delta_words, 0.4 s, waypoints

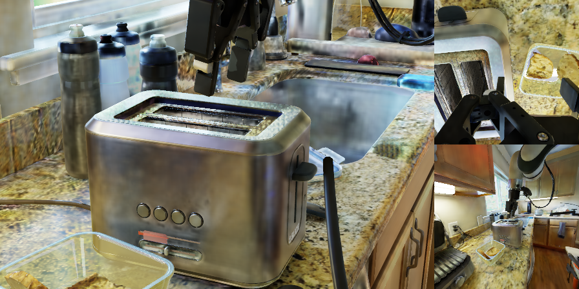R 4 173 694, -17 98 7, -49 -2 -87, 69. Camera 444, 0 33 94, 100 0 0

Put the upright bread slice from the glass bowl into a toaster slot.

R left 147 down 69 near 72 tipaway 11 cw 6 tipright 5 open 1
